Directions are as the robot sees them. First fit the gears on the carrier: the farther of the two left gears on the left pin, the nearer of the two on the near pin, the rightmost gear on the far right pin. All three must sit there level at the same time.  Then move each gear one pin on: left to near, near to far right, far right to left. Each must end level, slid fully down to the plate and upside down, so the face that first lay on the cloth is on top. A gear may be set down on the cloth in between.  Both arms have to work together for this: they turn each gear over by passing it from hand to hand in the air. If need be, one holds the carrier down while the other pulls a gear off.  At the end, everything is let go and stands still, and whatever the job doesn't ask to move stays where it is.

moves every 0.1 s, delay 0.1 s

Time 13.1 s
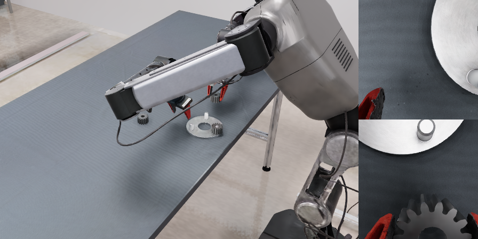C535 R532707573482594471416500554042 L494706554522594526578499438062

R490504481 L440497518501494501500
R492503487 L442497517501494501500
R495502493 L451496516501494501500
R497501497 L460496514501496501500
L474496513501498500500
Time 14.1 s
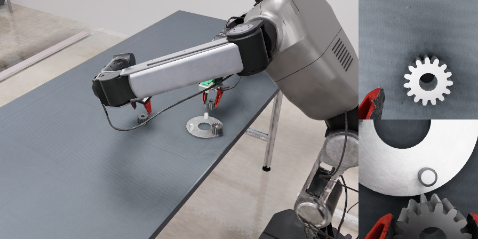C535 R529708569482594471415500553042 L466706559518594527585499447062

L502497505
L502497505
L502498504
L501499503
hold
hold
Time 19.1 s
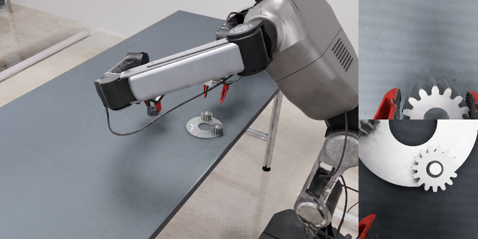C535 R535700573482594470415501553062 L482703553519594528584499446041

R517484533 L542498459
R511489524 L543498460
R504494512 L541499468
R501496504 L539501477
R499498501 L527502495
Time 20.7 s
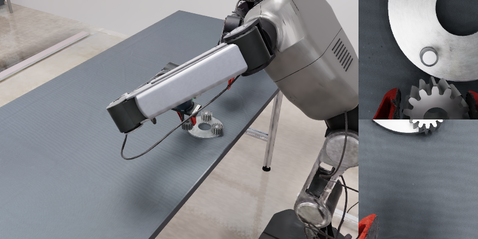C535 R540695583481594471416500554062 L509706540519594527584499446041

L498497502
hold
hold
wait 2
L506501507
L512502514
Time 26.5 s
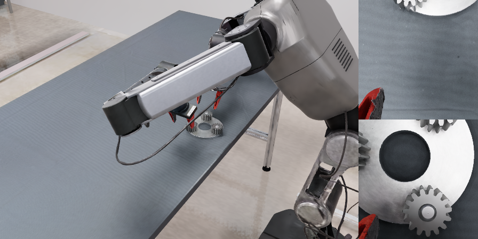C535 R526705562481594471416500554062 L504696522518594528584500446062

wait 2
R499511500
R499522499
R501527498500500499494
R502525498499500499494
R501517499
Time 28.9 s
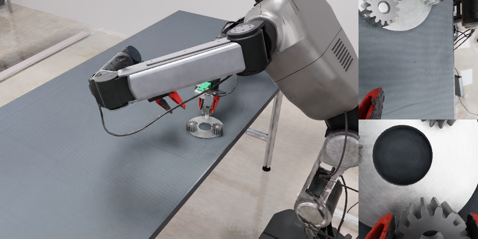C535 R525708562480594471417499556042 L498683533574567496558434453062

R483465498491511522490 L491482531498491463500
R477465500488516531490 L494485529502488462500
R479466499487515535490 L494486526506485464500
R483467496486512535490 L493488525508482466500
R481465495487508536490 L494488523509480469500
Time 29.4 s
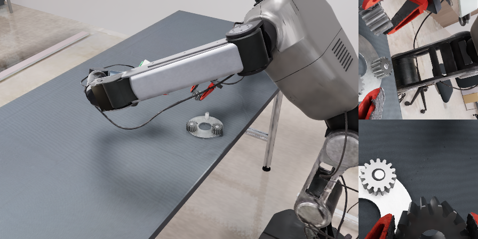C535 R513689561429562466440473575042 L491671547597510520519414453062

R481465496489505537490 L494490521510478471500
R478464496492501538490 L495493518510479477500
R477464497496497538490 L495497513508481482500
R479467498500494532490 L497499507505487488500
R482471498504493527490 L498500502502492492500
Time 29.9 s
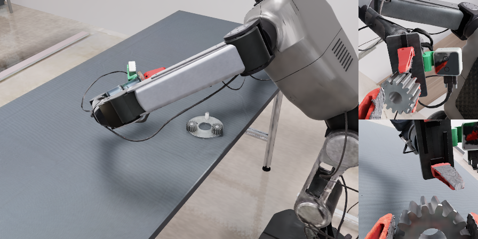C535 R502671559408503461464453581042 L487665556583471548506419442062

R485477499504495520490 L500501501501496496500
R488482499504496514490 L501503499
R494489497502497507490 L502503499
R497492497501499504490 L502503499
R499494497 L501503499
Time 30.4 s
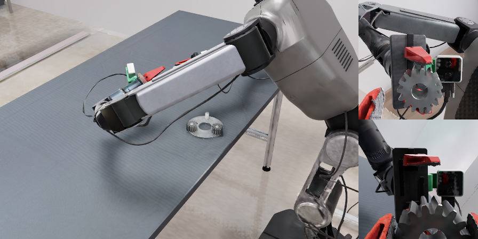C535 R497666559411487456470444577042 L487665557580468551505419441062

R500494497 L501503499
R500495498 L501502499
R500495498
R500496498
R500496499
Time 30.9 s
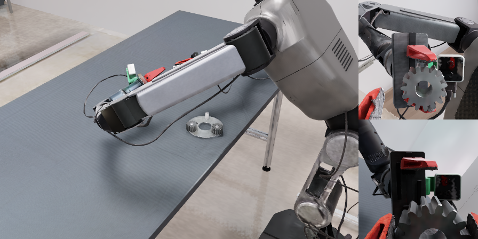C535 R497665558411486456470443577042 L488665557580468551505419441062

R500497499
hold
hold
hold
L512499503
L523498506
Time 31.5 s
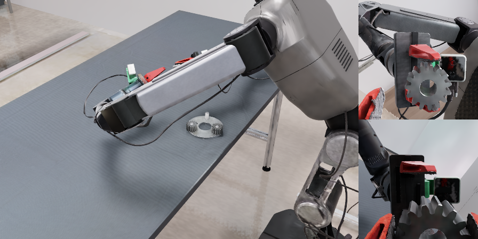C535 R497665558412486455470443577042 L488665557580468551505419441062

L528498506500501500493
L526498505500500500493
L518499503
L512499501
L505500500
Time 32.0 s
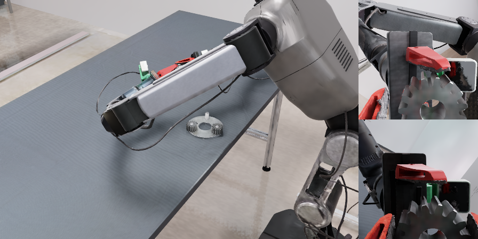C535 R497665558412486455470443577042 L499664560579467551504419441056

L502500499
L500501500500500500471
L500501500500500500471
L500501499500501500483
L501500499500501500486
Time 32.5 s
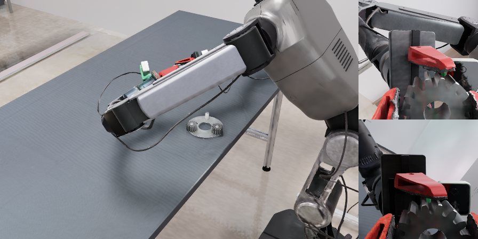C535 R497665558412486455470443577042 L499664560579467552505419441042

L500500500500501500486
L500500500500501500486
R500500501500500500522
R500500500500500500522
R500501501500500499516
R500504501 L499497501
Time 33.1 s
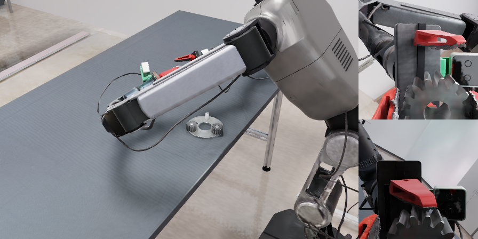C535 R497664558412485455470443577062 L499666560580468551505419442042

R500503501 L499497501
R500503501 L499497500
R500502501 L500498500
R507501503 L494499499
R514499504 L487500497
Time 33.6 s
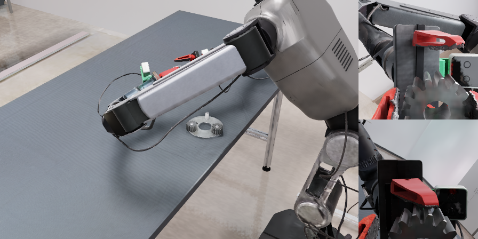C535 R498663558412485455470443577062 L499665559580467551504419441042

R523504505499501496500 L483507487497504509490
R530509505498503491500 L483513477494510517490
R522528496497506476500 L487517467492514527490
R511542487496508463500 L488519462490515533490
R506543478499504459500 L490518458491514536490
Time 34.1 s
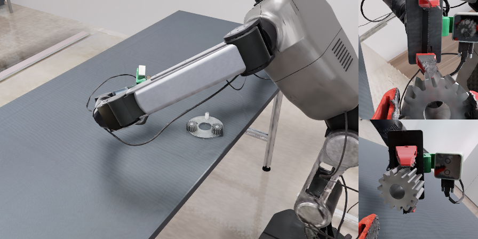C535 R508677558409521464459458581062 L495675545594507532523416451042

R505537473502500461500 L490517459493513538490
R501531477507495464500 L490518458495509539490
R500529477510491464500 L489518458497507539490
R497528482513488466500 L489518456500504540490
R495526483514486468500 L489518455503502540490
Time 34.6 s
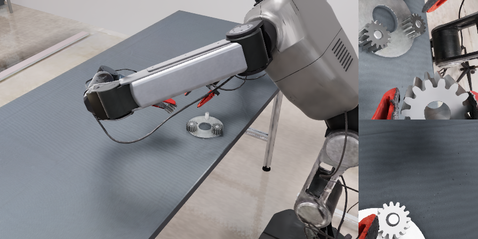C535 R511696549443574464432483572062 L493685527576563515561438450042

R496523485512485474500 L490518455507500539490
R496518487510486479500 L490519455508499538490
R498513490507490485500 L492516461509498531490
R498508492505494490500 L497514465509498524490
R499503496502497495500 L499511473506498516490
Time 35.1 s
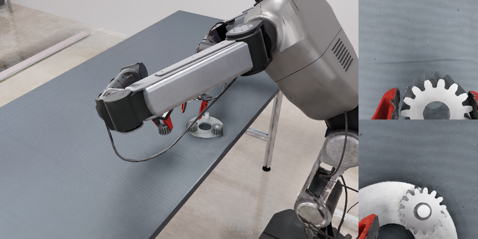C535 R511705545480593470416499555062 L489693509528593525583490445042

R498501498 L500509479504498511490
L500505490503498505490
L501503496
hold
hold
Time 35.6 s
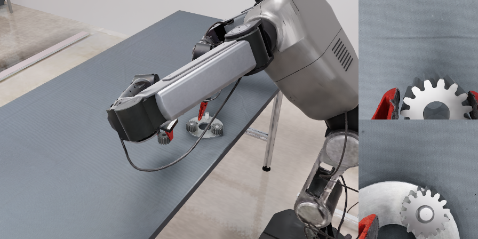C535 R511705544482594471416500554062 L489695504519594528584499446042

hold
hold
hold
hold
hold
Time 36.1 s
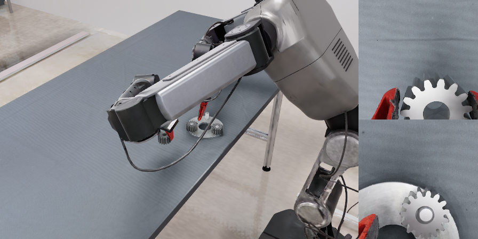C535 R511705544482594471416500554062 L489696504519594529584500446042

hold
R501511500
R501522499
R503529498500501499494
R505529498500501498494
R503521499
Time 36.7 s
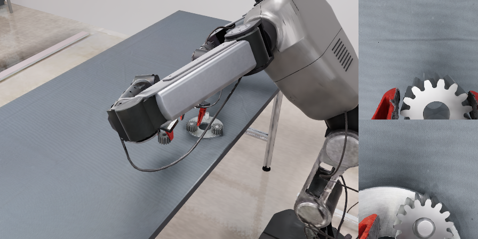C535 R510713544481594471415500553058 L489696504519594529584500446042

R503515500
R502507500
R502504500
R502502500500500500470
R502501501500500500470
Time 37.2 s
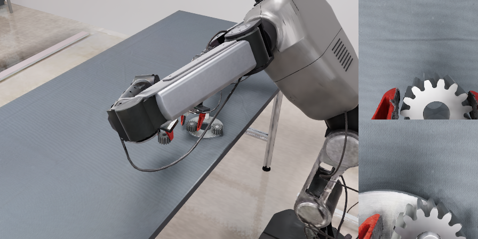C535 R510717544482594471415500553046 L489696504519594529584500446042

R502501500500500500482
R501501501500501500486
R501502501500501500486
R501501500500500500486
hold
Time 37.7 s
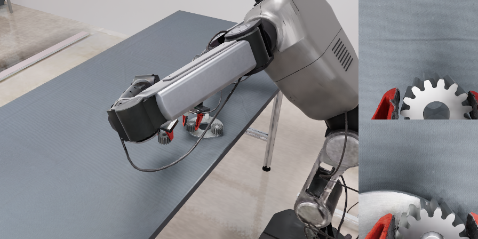C535 R510716544482594471415500553042 L489696504519594529584500446042

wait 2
R501498500
R501495500
R500489500
R499484500
R499478500
R498475500
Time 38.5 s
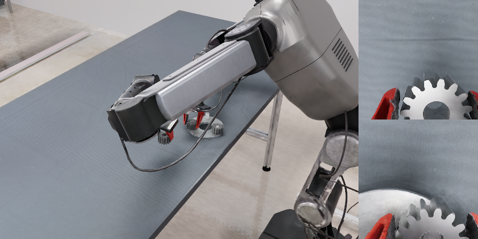C535 R511713544482594471416501554042 L489696504519594529584500446042

R498471502 L504502508
R499469503 L508504517
R510473521 L518509534
R523479538 L527513548500503499490
R531486551 L534514556501505499490
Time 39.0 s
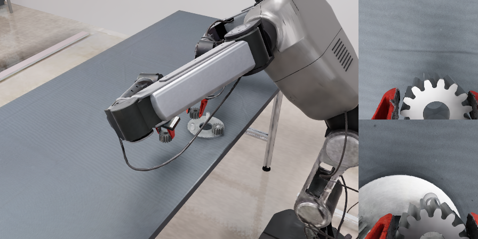C535 R519701552483594470415501553042 L493699515516595528587500450042

R532489554 L536514558501505499490
R532489553 L533513552501505499490
R533489553 L531511546502504499490
R530489550 L525508535501503499490
R528489548 L521507527500503499490
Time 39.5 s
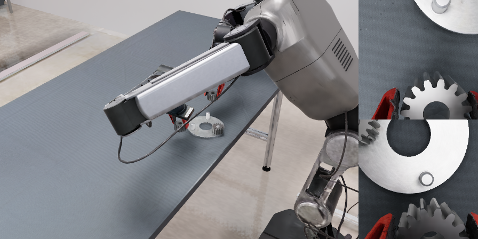C535 R534698573483594471415501553042 L504704534517594528585500448042

R520491536 L515505520
R513493526 L511503515
R504495512 L507502508
R500496504 L504501504
R498496501 L502501502
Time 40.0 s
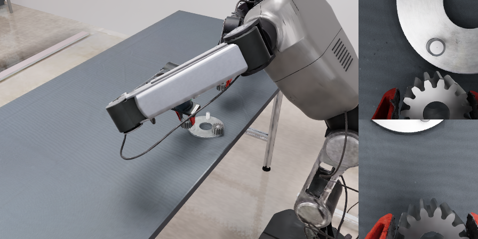C535 R540697583483594472416501554042 L508706539518594528585500447042

R497496499
R497496499 L501500502
R497496499
R498496500
R499498500
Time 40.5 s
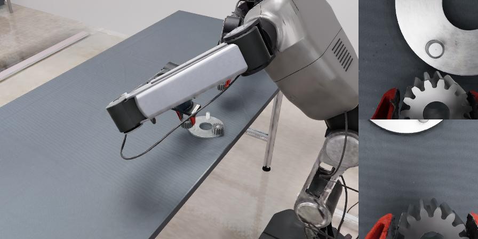C535 R540696583482594471416500554042 L508706540518594528584500446042

hold
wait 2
L506501508501500500490
L513503515
L516503518
L517502516
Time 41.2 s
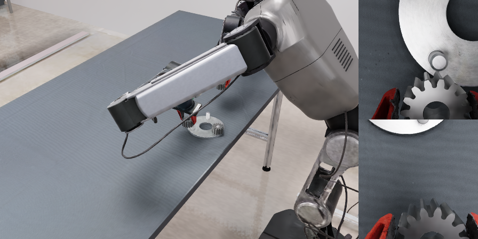C535 R540696583482594471416500554042 L512707544518594528585500447042

L511502511
L507502507
L503505503
L502506502
L501507500
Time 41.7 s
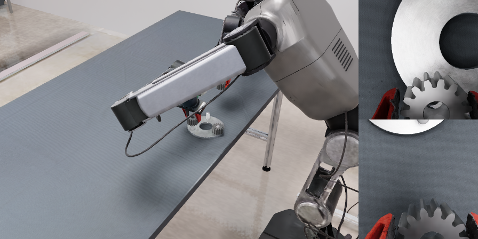C535 R540695583482594471416500554042 L514709547518594529585500447042

L501508500
L501505500
L502502500
hold
hold
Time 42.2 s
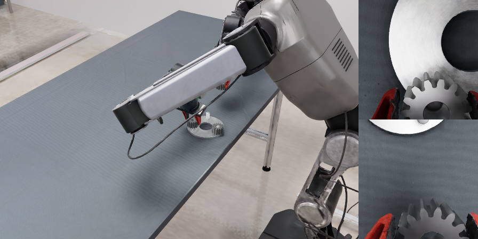C535 R540695583482594471416500554042 L514710547518594529584501446042

L501505500501501500490
L500510500
L501512499
L501511499
L501507499
L500504499
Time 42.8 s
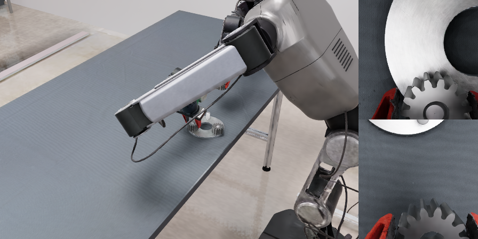C535 R540695583482594471416500554042 L514714547518594529584501446042

L501503499501500499521
L501503499501499499521
L500503498500499500516
L499502497
L499502498
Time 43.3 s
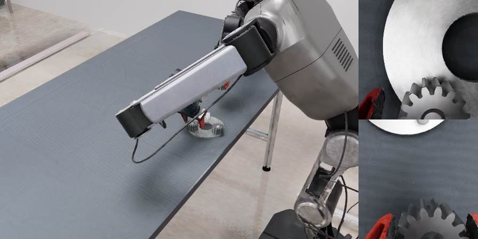C535 R540695583482594471416500554042 L515715548518593531584501446062

L499501499
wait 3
L499493499
L500486499
L497472501498503499500
L492461503495506499500
R493495496498503506490 L478455510487512493500
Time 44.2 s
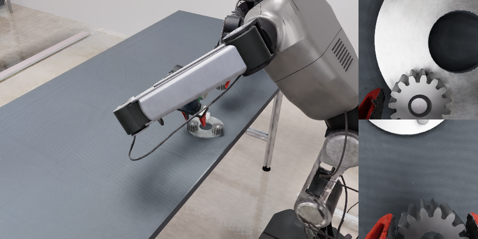C535 R540695583482594471416500554042 L515708545522594524583495444062

R487491493496507513490 L470454515480518486500
R478484486492511523490 L463454523482509478500
R473481482490514529490 L468456523484498471500
R470477478488513533490 L474464518489489467500
R469477475487510535490 L478470514494485465500
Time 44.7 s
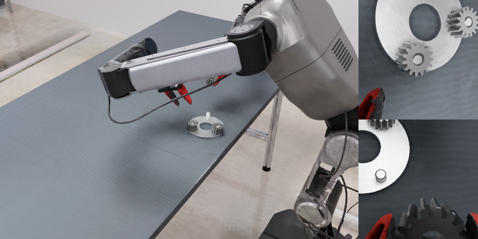C535 R525685577438572468433474570042 L503688549565576495561444444062

R468476474487506536490 L482474511498482464500
R467477474488504535490 L482477509500480463500
R465476473491500535490 L483480506504480464500
R463475471493497536490 L483482505507479464500
R467477473496494531490 L483483504510479465500
